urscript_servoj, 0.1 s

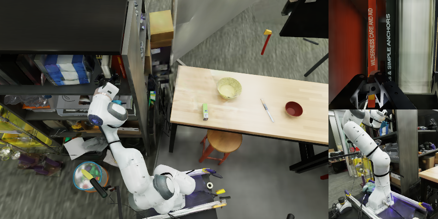R joints -34 -37 50 -111 -25 151 55, 567 260 620, 94 -21 -26, 21 98 -1, 53. Camera -170 107 1564, 44 -9 -89, -17 -98 1
servoj([-0.5996, -0.6512, 0.8707, -1.9447, -0.4420, 2.6298, 0.9548])
rq_move(100)

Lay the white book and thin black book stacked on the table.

rq_move(218)
